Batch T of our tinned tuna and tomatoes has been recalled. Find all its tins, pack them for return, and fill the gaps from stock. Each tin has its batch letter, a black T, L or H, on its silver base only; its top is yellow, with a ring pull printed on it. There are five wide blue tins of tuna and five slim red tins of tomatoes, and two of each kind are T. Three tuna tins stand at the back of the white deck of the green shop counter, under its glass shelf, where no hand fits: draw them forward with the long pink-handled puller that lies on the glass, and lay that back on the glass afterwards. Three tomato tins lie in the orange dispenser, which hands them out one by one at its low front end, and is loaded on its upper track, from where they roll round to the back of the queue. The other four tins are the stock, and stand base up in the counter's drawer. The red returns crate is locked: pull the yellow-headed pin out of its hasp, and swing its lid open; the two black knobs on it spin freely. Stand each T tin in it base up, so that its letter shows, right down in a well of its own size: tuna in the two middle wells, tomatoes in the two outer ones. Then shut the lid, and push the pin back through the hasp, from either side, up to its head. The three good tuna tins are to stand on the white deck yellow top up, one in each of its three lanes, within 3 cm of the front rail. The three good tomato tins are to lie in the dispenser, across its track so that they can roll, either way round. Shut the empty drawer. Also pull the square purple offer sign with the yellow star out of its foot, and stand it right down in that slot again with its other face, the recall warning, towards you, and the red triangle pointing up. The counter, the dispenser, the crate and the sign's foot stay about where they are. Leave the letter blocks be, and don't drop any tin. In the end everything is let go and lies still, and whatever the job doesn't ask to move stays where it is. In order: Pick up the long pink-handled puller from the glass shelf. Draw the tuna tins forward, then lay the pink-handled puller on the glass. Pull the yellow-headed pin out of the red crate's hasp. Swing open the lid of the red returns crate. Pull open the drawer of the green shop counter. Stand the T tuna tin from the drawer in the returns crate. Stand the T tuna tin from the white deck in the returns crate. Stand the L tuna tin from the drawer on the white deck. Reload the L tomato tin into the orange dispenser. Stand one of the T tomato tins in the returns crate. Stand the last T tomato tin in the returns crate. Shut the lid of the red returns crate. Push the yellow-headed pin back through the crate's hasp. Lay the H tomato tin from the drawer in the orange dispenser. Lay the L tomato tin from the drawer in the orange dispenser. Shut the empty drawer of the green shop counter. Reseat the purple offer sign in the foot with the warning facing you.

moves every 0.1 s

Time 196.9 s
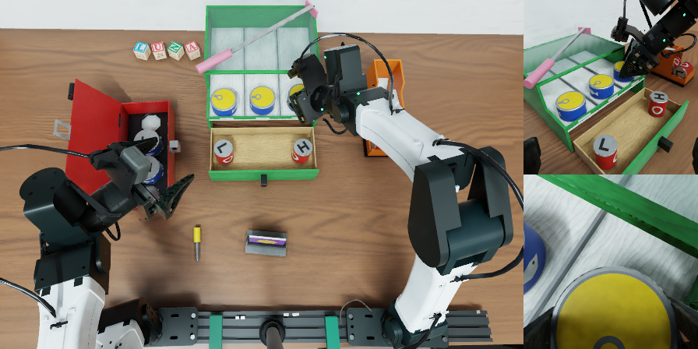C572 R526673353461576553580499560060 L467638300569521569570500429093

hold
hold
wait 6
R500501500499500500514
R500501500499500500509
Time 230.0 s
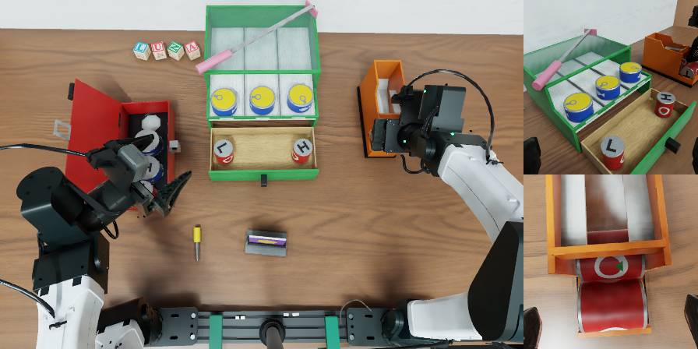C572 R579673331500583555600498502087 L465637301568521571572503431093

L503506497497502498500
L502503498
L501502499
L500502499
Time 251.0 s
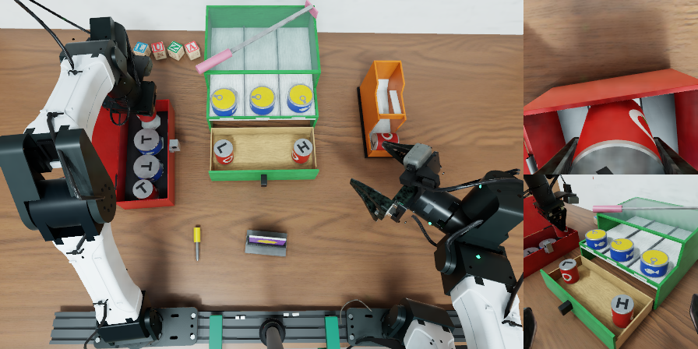C572 R550638298427520566567498574094 L435681346501598518600500491043

L500526497494500499490
L500520497495500500490
L501514498496500500490
L500512498497500500490
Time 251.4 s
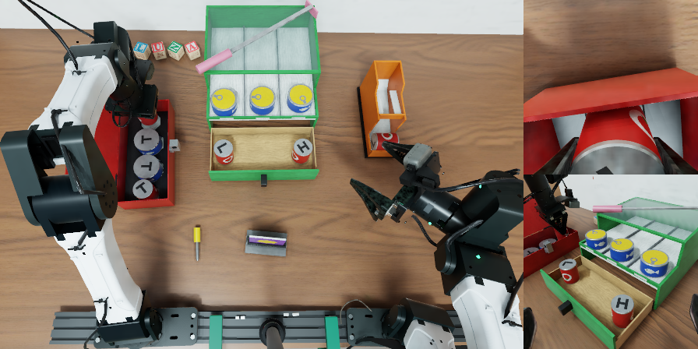C572 R550638298427520566567498574094 L435684345501599516600500491043

L500513499497500500490
L500513498497500500490
L500511499
L499506500
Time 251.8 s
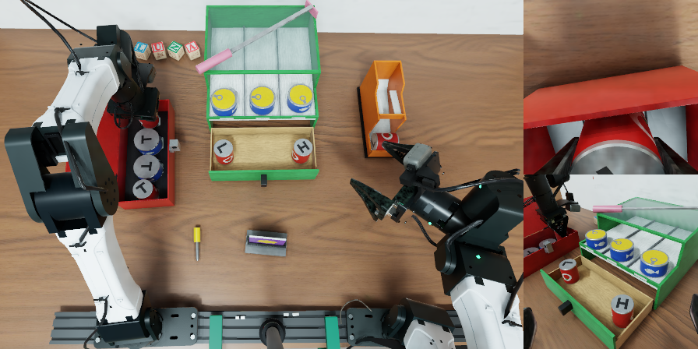C572 R550638298427520566567498574094 L435687345502599514600500491043

hold
hold
L500499501
L500498501
L499499501
L499499501
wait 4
L500504501
L500509502499500499490
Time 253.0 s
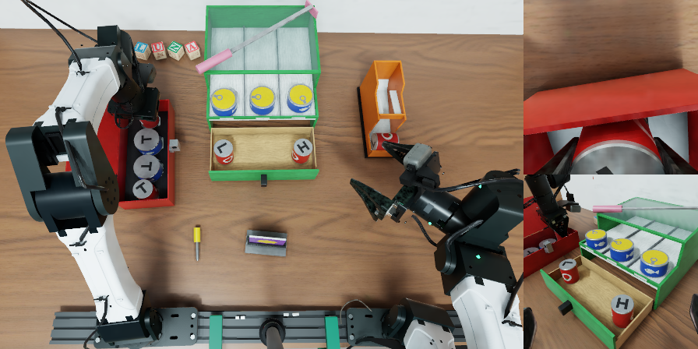C572 R550638298427520566567498574094 L435687345502599514600500491043

L500509500
L501508498
L501502500
hold
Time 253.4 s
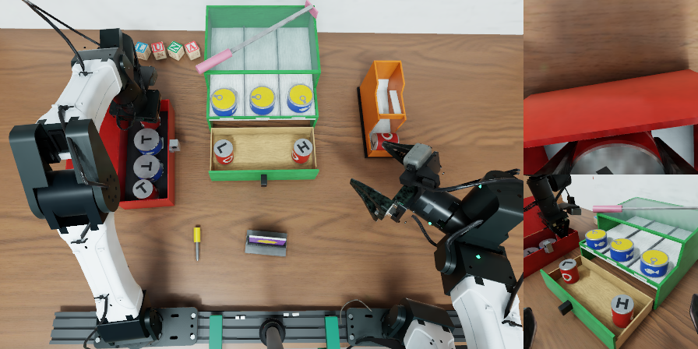C572 R550638298427520566567498574094 L435690345502599513600499491043

hold
L501500500500500500514
L501500500500500500509
L500500500500500500508
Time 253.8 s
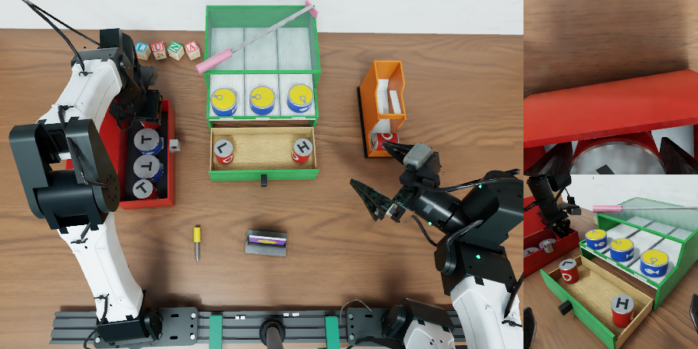C572 R550638298427520566567498574094 L435690345502599513600499491053

hold
L500477500503500500500
L500455500507500501500
L500437501511500501500
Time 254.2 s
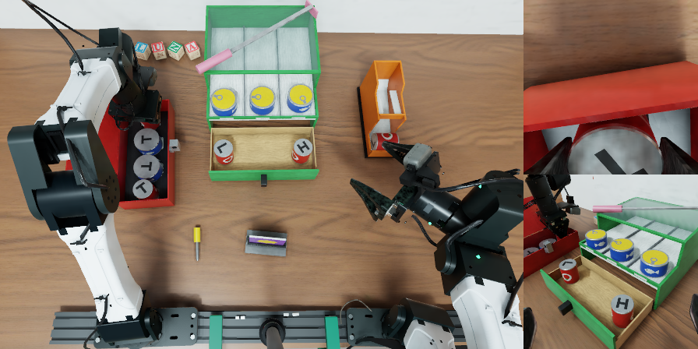C572 R550638298427520566567498574094 L436686344502599512600499491052

L500423503515500501500
L489423485513500497500
L479431466509499493500
L475440450504499489500
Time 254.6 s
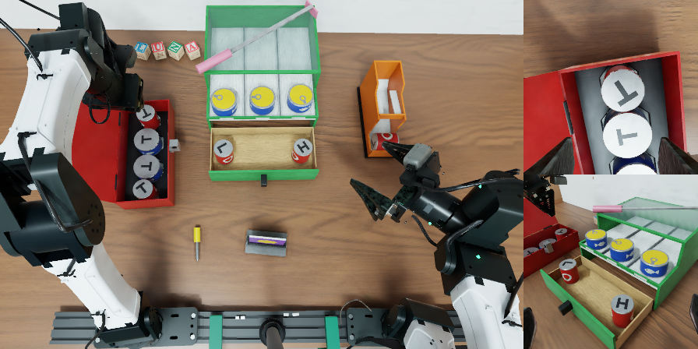C572 R550638298427520566567498574094 L431663339504597524600497493052

L478449441501499486500
L487455441502500483500
L490457441504500480500
L491458440507499477472
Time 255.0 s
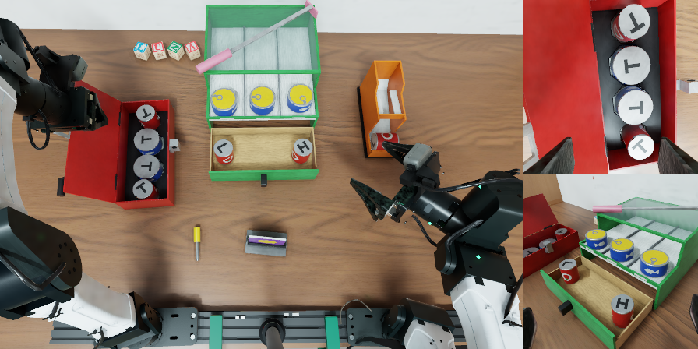C572 R550638298427520566567498574094 L422648319518595524598481499045

L491460440511498475472
L489470443519495472487
L486478447527493470500
L476510465532490470500
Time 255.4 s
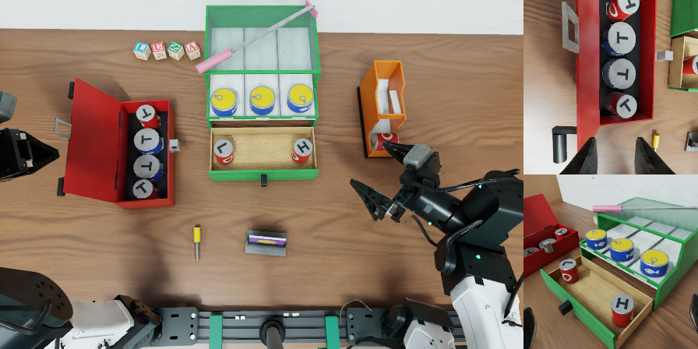C572 R550638298427520566567498574094 L412640298537583542589456508025

L467536486536489472500
L468544496533490478500
L473538497529490482500
L495516504520495487500
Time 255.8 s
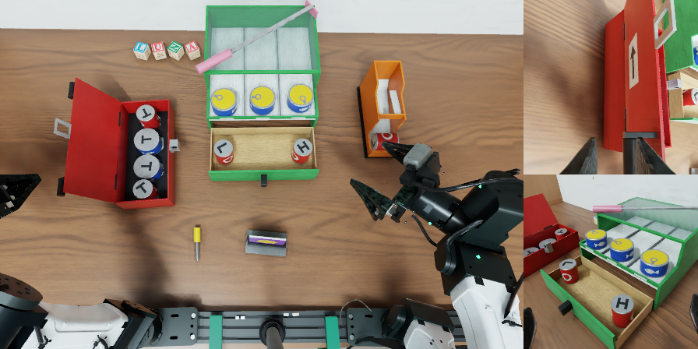C572 R550638298427520566567498574094 L398655294543560568578438506025

L514501510512500489500
L517495510507502492500
L515497507505502494500
L511500503503500494500
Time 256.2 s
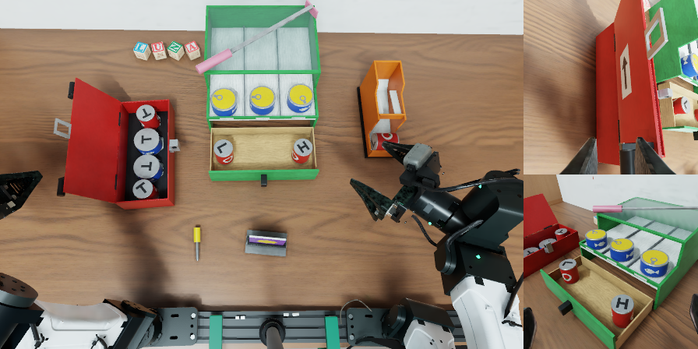C572 R550638298427520566567498574094 L399655296545553572575434501025

L510501502503500495500
L510501501502500495500
L511501501502500495500
L509500501502500496500
